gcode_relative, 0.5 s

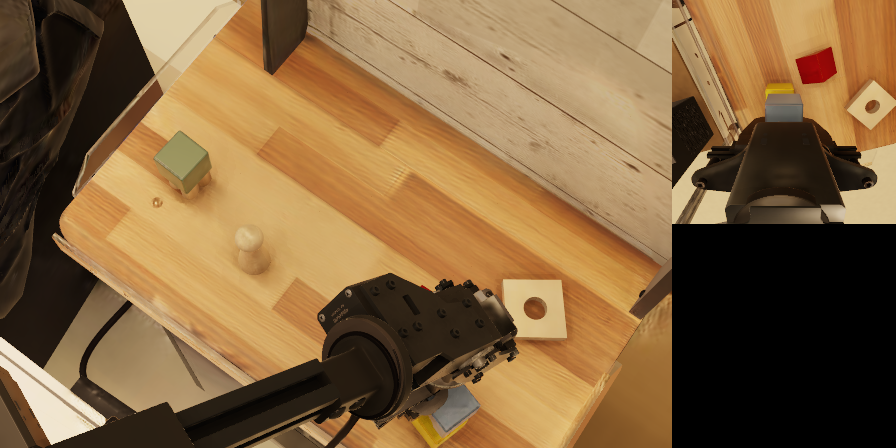R 220 -81 65, 1 -1 -100, 96 -29 1, 31. Camera 74 -109 767, 27 19 -94, 59 -81 0

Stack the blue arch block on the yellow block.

G91 G1 X-0.6 Y-0.4 Z-0.8 A0.0 B0.0 C0.0 S0.0
